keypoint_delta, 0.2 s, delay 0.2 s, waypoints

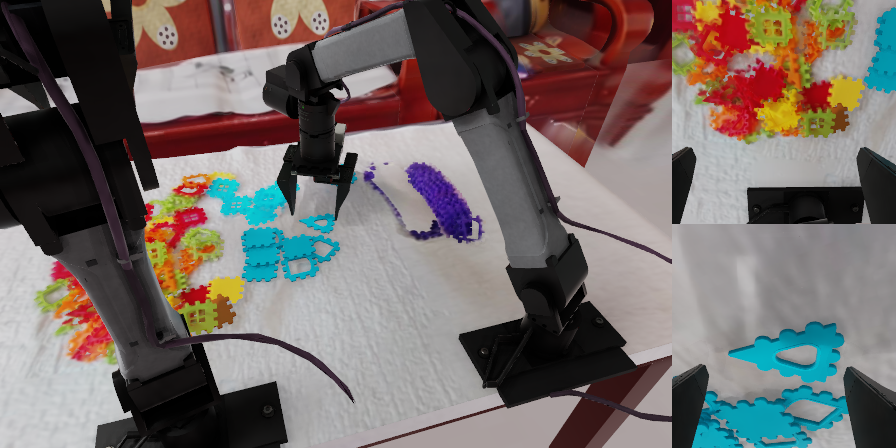R -39 502 629, -1 100 3, 99 1 -16, 74. L -283 227 489, -11 89 45, 97 -1 26, 87. Camera 529, 0 65 76, 100 0 0

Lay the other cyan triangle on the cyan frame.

R501513501509502495500498498 L500500500500500500500500500
